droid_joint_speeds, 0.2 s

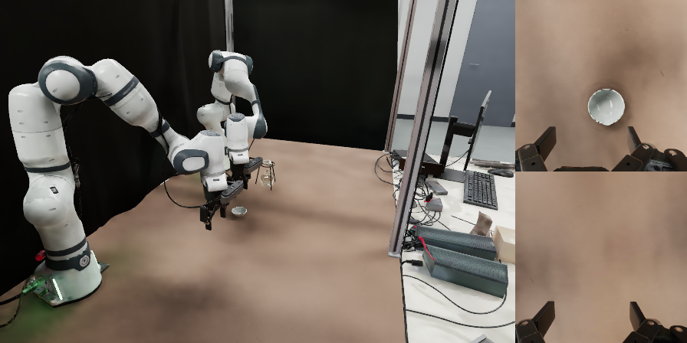R joints 43 4 2 -141 0 145 52, 339 -190 112, 0 0 -100, -15 -99 0, 88. L joints -20 19 -35 -125 19 138 -55, 322 79 105, 1 2 -100, -23 -97 -2, 87. Camera 826 -1097 767, -31 86 -40, 94 33 0

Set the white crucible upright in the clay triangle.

[0.00, 0.00, 0.00, 0.00, 0.00, 0.00, 0.00, 0.00, -0.06, 0.09, 0.04, 0.05, 0.07, 0.03, -0.06, 0.00]
